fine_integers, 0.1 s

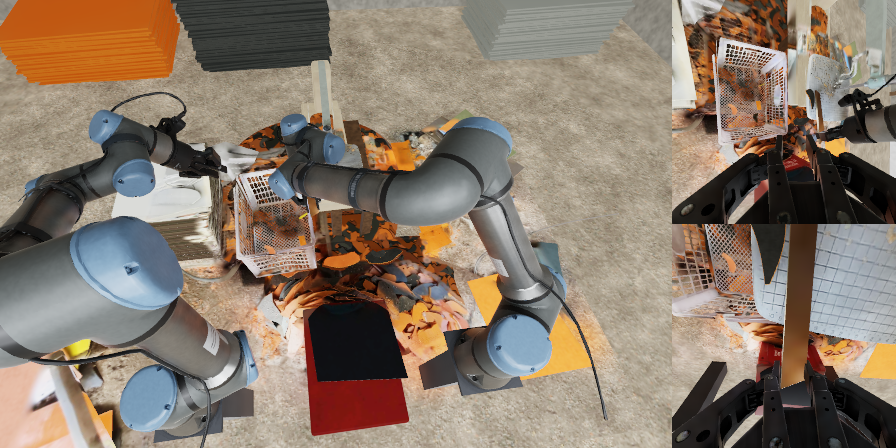R 533 22 15, -28 -8 -96, 15 -99 4, 31. L 576 281 195, 22 -52 -83, 1 -85 53, 31. Camera -74 17 934, 50 -6 -86, -13 -99 0
53306,2240,1546,30408,2154,-4387,3056,57577,28141,19502,25693,934,2898,3067

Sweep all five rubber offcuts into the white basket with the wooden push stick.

53419,3431,1517,30417,2070,-4489,44,57582,28133,19492,25682,915,2915,3079
